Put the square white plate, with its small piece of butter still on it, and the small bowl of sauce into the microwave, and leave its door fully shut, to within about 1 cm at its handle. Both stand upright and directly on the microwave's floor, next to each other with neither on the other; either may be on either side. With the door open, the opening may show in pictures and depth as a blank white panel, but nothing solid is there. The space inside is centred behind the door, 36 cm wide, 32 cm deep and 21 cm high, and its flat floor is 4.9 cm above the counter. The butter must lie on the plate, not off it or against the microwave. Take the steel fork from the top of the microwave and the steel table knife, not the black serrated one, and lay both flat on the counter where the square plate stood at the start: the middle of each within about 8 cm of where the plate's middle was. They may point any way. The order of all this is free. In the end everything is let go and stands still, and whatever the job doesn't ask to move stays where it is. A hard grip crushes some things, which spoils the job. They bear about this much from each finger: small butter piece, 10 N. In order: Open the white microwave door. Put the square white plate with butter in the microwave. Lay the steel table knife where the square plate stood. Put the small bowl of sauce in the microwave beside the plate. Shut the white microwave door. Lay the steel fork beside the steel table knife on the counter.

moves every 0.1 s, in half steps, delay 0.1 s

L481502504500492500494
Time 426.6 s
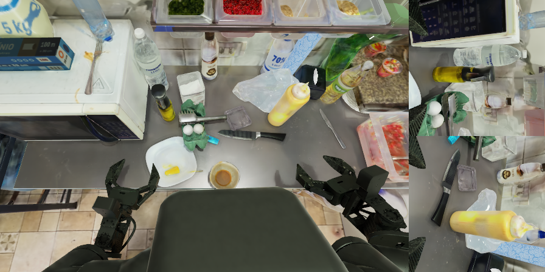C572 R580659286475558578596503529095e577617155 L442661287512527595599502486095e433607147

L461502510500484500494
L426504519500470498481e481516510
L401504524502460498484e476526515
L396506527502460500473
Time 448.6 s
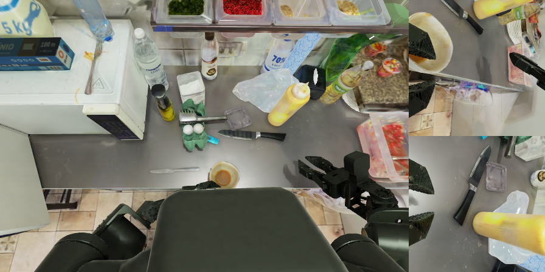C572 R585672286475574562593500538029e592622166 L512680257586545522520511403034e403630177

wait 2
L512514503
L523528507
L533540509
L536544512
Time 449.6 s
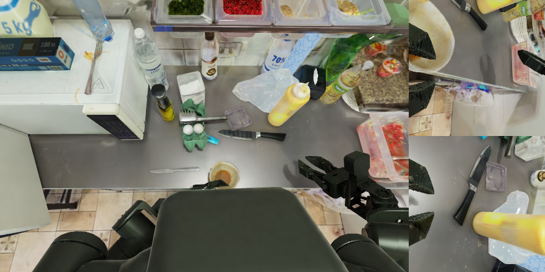C572 R585672286475574562593500538029e592622166 L521690259586545522520510403034e410638181

L507512504500502500466
L502506502500502500466
L500502502500500500476
L498504500500500500491
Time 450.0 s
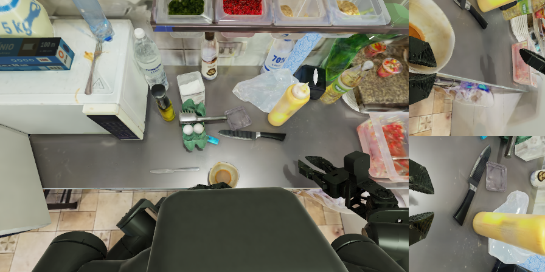C572 R585672286475574562593500538029e592622166 L522692260587545522519510402010e412639182

L498504500500500500491
L498504500500500500491
L494482499
L490460498
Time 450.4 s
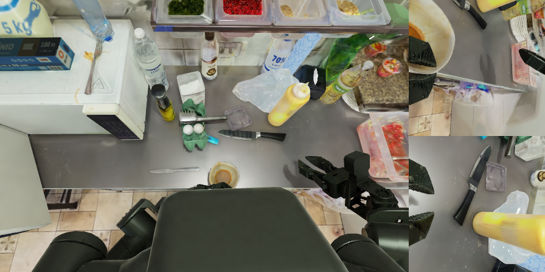C572 R585672286475574562593500538029e592622166 L522692260587545522519510402010e412639181

L488428497
L486410499
L488416499
L492430500
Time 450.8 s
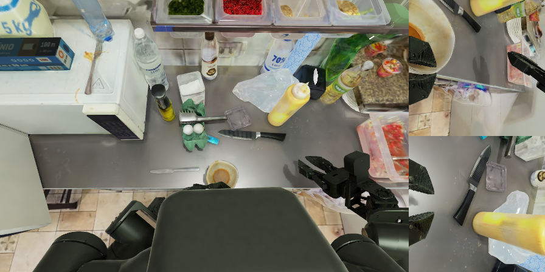C572 R585672286475574562593500538029e592622166 L519679259586546522519510402010e409636179

L496462499
L500484500
L500496498
L500494500
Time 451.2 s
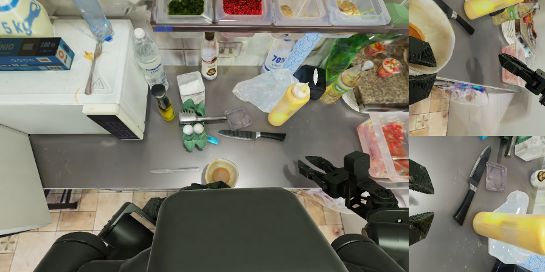C572 R585672286475574562593500538029e592622166 L518673259586545522520510402010e408635178

L500494500
L500494500
L502496500
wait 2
L489492522500496500491
L476488544500492500491
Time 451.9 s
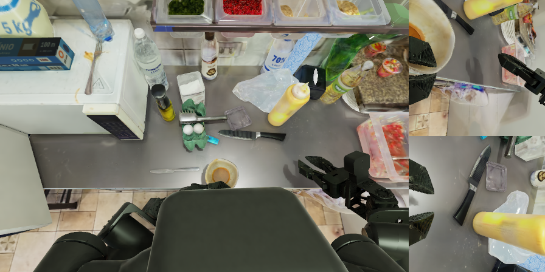C572 R585672286475574562593500538029e592622166 L518672259586545522520510402010e408635178

L453482574502484500491
L438480589502480500491
L415484582502472500491
L400490566502464500491
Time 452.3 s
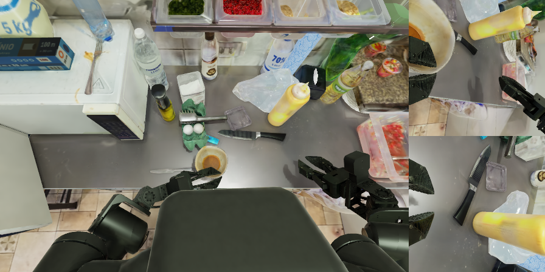C572 R585672286475574562593500538029e592622166 L508669273584545532531510405010e410635178

L391502540498462502491
L390508525498462502491
L397510515498462502491
L404512508498466502491
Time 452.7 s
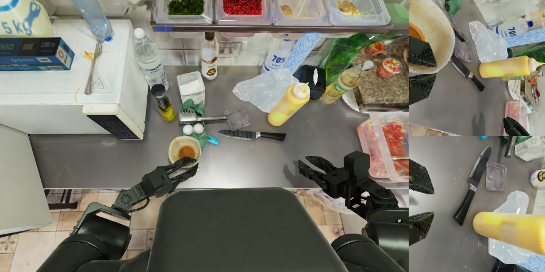C572 R585672286475574562593500538029e592622166 L487668282572544554555511417010e413628167

L415510504498470502491
L420512503498472502491
L407514503498468500491
L390516505498462500491e513454468
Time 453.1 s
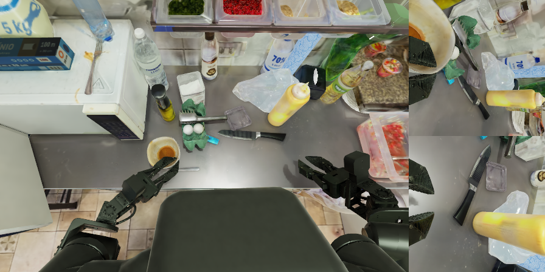C572 R585672286475574562593500538029e592622166 L470668284559544568572511431010e419619157

L380518505496460501491e499456475
L383518501495464503491
L380516505498466502491
L377514508500466502491e493482494
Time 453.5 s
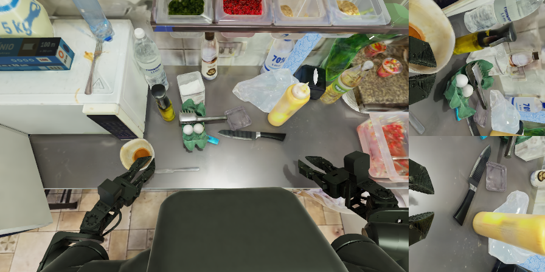C572 R585672286475574562593500538029e592622166 L446670286538545581588510453010e421612152

L375514510500466502491e475482501
L384516506498470502491
L381514509498470502491
L379512513500470502491e477504511
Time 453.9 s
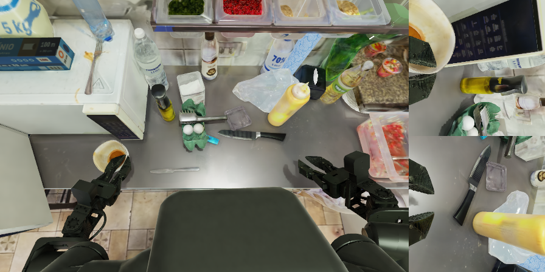C572 R585672286475574562593500538029e592622166 L422673288518545587596509475010e420611152

L378508517500470502491e462504516
L384512518498474502491
L391510540500476502491
L397506560502478502491
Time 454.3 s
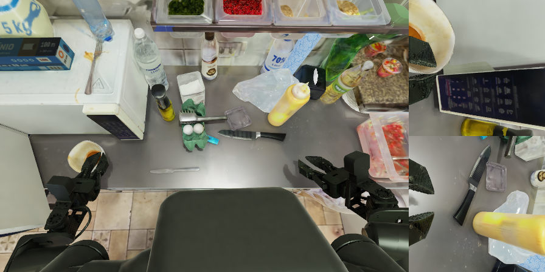C572 R585672286475574562593500538029e592622166 L398675292500546589599509496010e415614156

L434500590502486502491e444556572
L462498608502492502491e436556588
L492496621504504501491
L501498621502508500491
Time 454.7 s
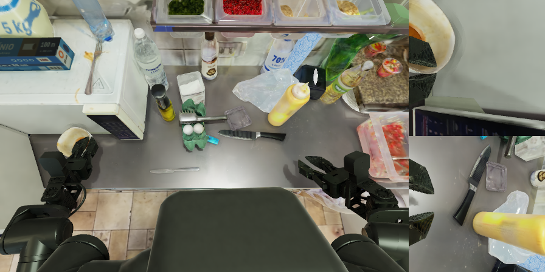C572 R585672286475574562593500538029e592622166 L386676310491546588599510505010e405625170

L501500621502520500491
L501496621502532500491
L492504594500524502491
L493506572502516502491
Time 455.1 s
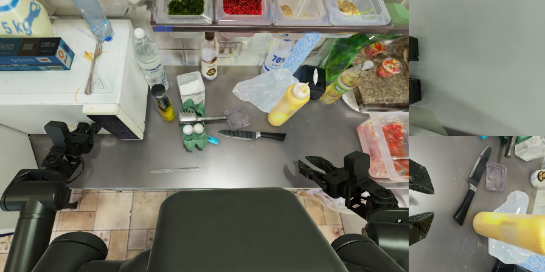C572 R585672286475574562593500538029e592622166 L387677333506546589599510489010e394630190

L497516544500508500491
L494516527
L497508512500500500514
L497506503500500500513
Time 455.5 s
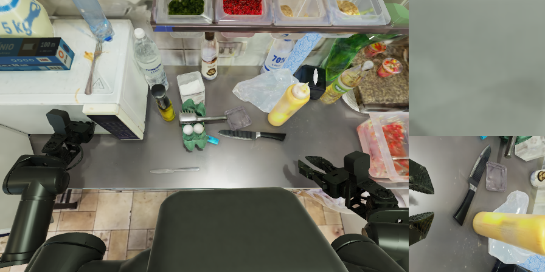C572 R585672286475574562593500538029e592622166 L387679341510545589598510483010e391631200

L498506500500500500511
L498508498
L498508498
L497508497
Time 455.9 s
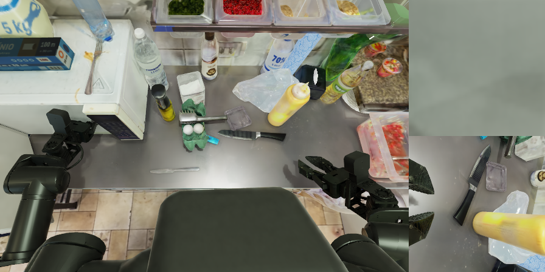C572 R585672286475574562593500538029e592622166 L387679341510544589598510483021e391631200

L498504498
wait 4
L499484487
L497468477
L499458447502490498500
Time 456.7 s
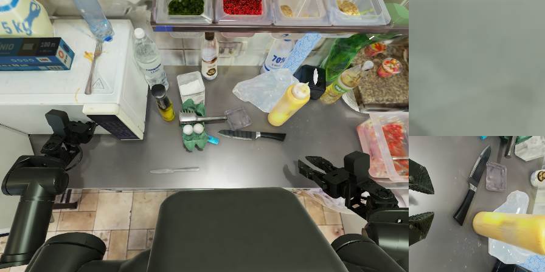C572 R585672286475574562593500538029e592622166 L387678340510545589598510483021e392631197

L501460418505482497500
L510474388506472493500
L509480371506464491500
L513484364506466491500
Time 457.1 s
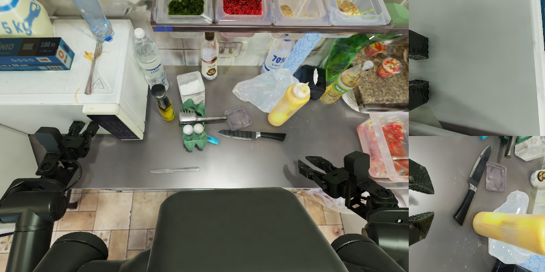C572 R585672286475574562593500538029e592622166 L387670322496541591600507501021e401629179

L508480367508468493500
L498484365506470493500
L492488365505474495500e580404405
L480492365504480499495e558388420
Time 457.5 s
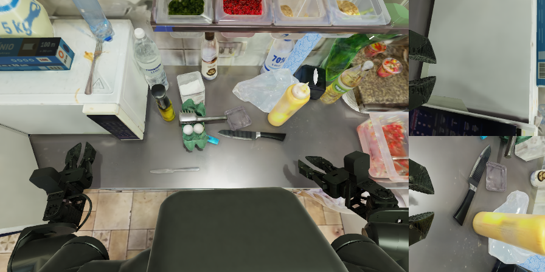C572 R585672286475574562593500538029e592622166 L387666295477536590597501524021e423620156

L479502362500486498495
L468504362500486500493
L464500365502486502495e540406468
L461502367502488502494e505400478
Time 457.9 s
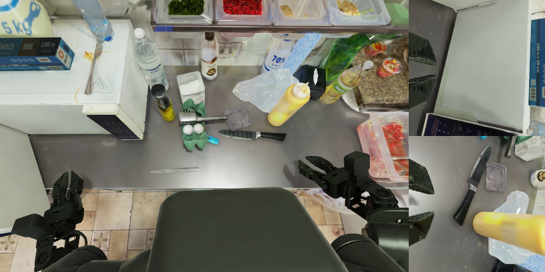C572 R585672286475574562593500538029e592622166 L382663269468532589594500534016e436601144

L466508366498490500500
L466504366500490500500
L464500365502488502500e497440497
L464502365500488502500e492454498
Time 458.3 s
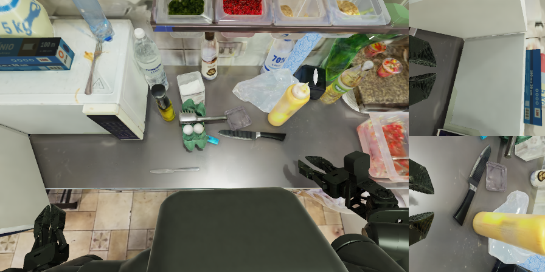C572 R585672286475574562593500538029e592622166 L374662243461529587591500541011e438585141

L469504369500490500500
L456500374502490502495
L445498376502488502495e475490503
L417498409502492502492e435496508
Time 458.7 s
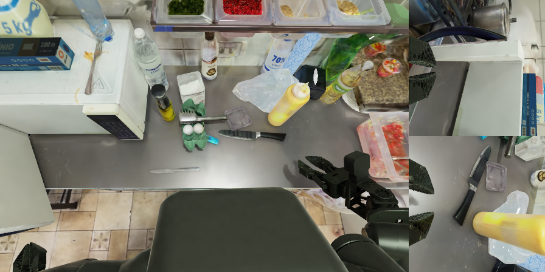C572 R585672286475574562593500538029e592622166 L365661216453526585588500548007e437580141

L399506437498498500500
L383500483
L374500514
L392496563e405512533
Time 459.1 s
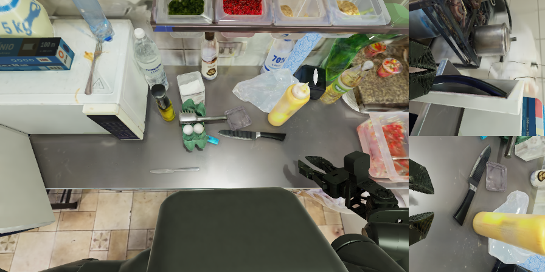C572 R585672286475574562593500538029e592622166 L344662205451527583586499551000e424581144

L415496592e410504536
L448498587
L465496566
L484498537
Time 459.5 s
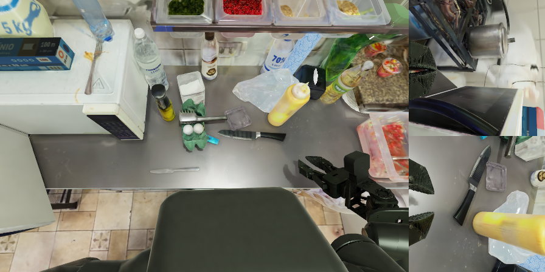C572 R585672286475574562593500538029e592622166 L328662219451527583586500551000e409583149

L496496518
L499498504
L501500504
L501500504
L501498504
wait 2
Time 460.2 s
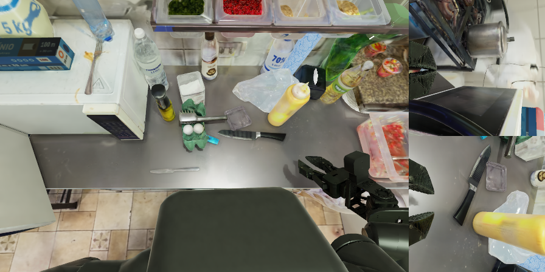C572 R585672286475574562593500538029e592622166 L326662222451526583586500551000e407583150

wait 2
L520500512
L540500523
L560500527
L567500529
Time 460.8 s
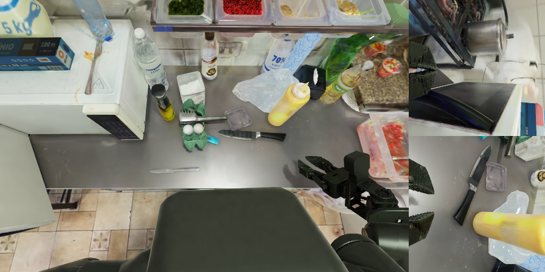C572 R585672286475574562593500538029e592622166 L332661226451526583586500551000e408582150

L577500539
L579500544
L584500555
L589500562
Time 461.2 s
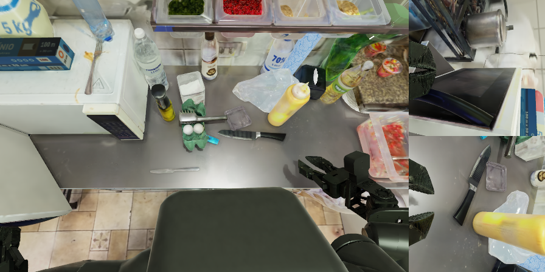C572 R585672286475574562593500538029e592622166 L347661235451526583586501551000e411580148

L582500575
L572500585
L568496594
L566496600
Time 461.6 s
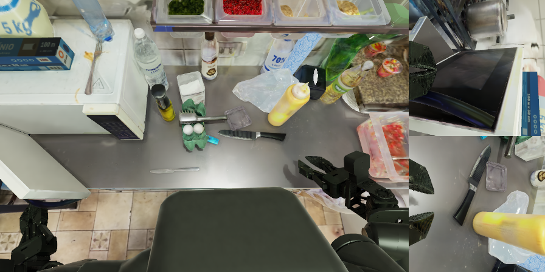C572 R585672286475574562593500538029e592622166 L362662250450527583586501551000e412582148

L553496606
L543496612
L537494614
L537492614
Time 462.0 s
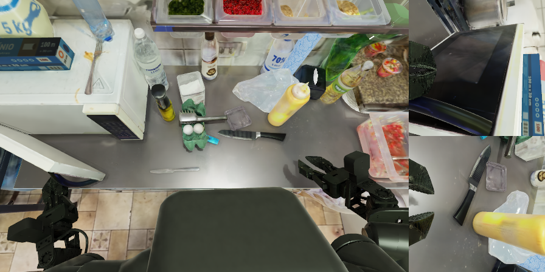C572 R585672286475574562593500538029e592622166 L372662271450527582586501551000e406592153

L534492608
L533492601
L528494590
L525492583
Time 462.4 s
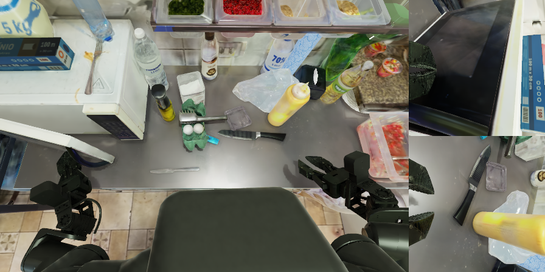C572 R585672286475574562593500538029e592622166 L378662291451527583586501551000e398605162

L519494565
L513496554e492542535
L506500540e496534528
L503498533
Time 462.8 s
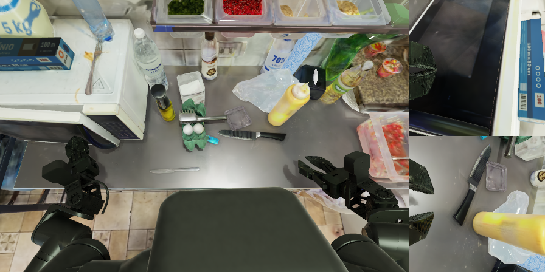C572 R585672286475574562593500538029e592622166 L381661303451526583586500550000e394614171

L502500527
L503502525
L501502515
L499502506
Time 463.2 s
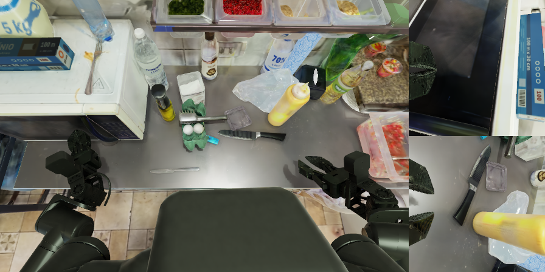C572 R585672286475574562593500538029e592622166 L382661309451526583586500551000e393617175

L498504500
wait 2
L499488484
L500472469
L500440453498508500514
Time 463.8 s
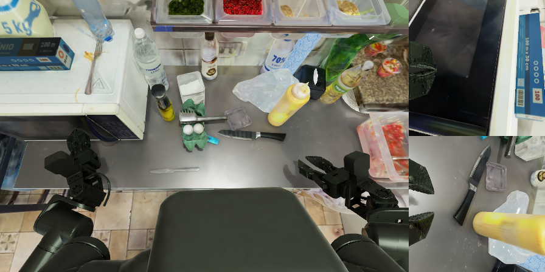C572 R585672286475574562593500538029e592622166 L382659307451526583586500550000e393614173

L500418443496518499507
L503396458492526498513
L509388477488532499509
L525384516489532504518
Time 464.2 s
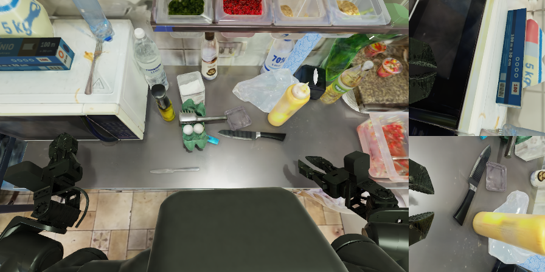C572 R585672286475574562593500538029e592622166 L384643300466531589593497536010e393594163

L534396542487528503514
L549410576487526501517
L548422592489524504512
L549440605487524503508
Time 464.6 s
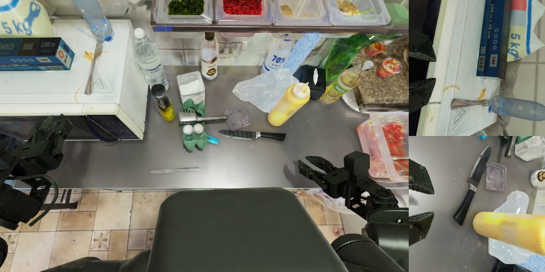C572 R585672286475574562593500538029e592622166 L392625309484542589598498518029e386579170

L542452609487520503500
L543464612487520501500
L538476608485520501500
L527484586489516502500
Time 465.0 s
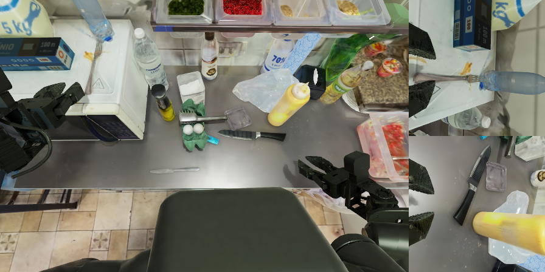C572 R585672286475574562593500538029e592622166 L402618331498552585600499503034e371577197

L517488565494510501500
L507496532496504499500
L502496511
hold
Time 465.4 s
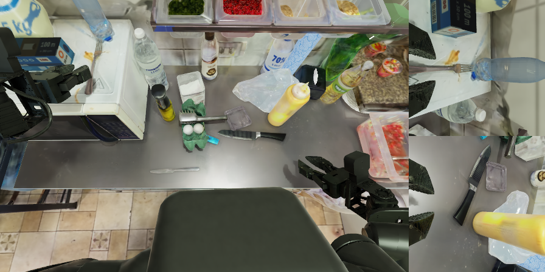C572 R585672286475574562593500538029e592622166 L406617341503556583600500497034e369578213

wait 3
L497508514
L498518528
L502534546498496500494
L504542556498494500494
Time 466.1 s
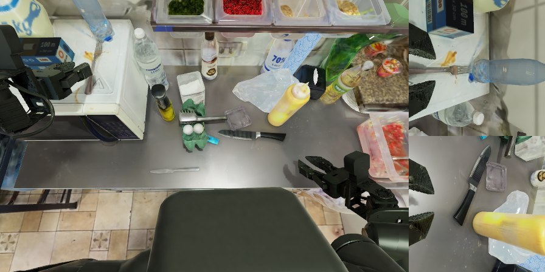C572 R585672286475574562593500538029e592622166 L405619346502556583600500498034e369578216

L505536542498498500495
L501534531
L499534535500498500500
L503534525
